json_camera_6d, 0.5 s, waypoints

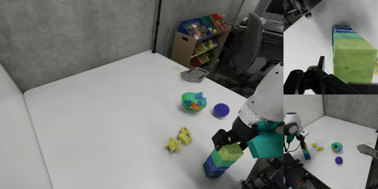R 311 195 499, -4 75 66, -100 0 -5, 88. Camera 655, 4 -75 -67
{"arm": {"position": [0.311, 0.195, 0.499], "rotation": [0.040, 0.666, -0.745, -0.999, 0.000, -0.054], "gripper": 0.088}}

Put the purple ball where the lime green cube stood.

{"arm": {"position": [0.353, 0.112, 0.519], "rotation": [0.038, 0.665, -0.746, -0.999, -0.001, -0.051], "gripper": 0.088}}
